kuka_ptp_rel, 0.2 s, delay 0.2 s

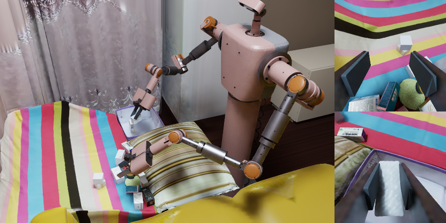R joints 126 -61 -121 -96 37 71 10, 553 -258 89, 61 27 -74, 39 -92 -1, 23. L joints -126 -75 143 -85 -6 53 -40, 730 212 156, 75 -24 -61, -30 -95 0, 53. Camera 863 1184 1122, -28 -78 -56, -94 33 0

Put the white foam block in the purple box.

R: PTP_REL {A1 -1.97, A2 -0.67, A3 -1.66, A4 4.82, A5 -1.03, A6 -6.30, A7 -1.23}
R: GRIP(18.4)
L: GRIP(54.2)
